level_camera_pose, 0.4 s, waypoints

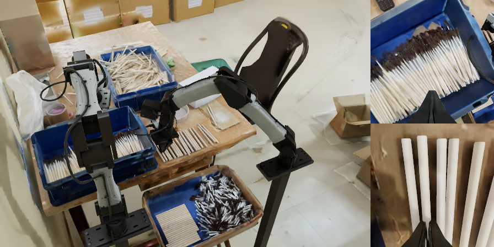R -98 967 918, -17 98 -9, 87 20 44, 5. L -293 710 857, 0 91 40, 100 0 -1, 0. Camera 981, 0 67 74, 100 0 0
R476742480483598491587520544005 L427677464500591540600500499000

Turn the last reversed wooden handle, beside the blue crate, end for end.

R475742480484598490588519544020 L427677464501592540600499500041
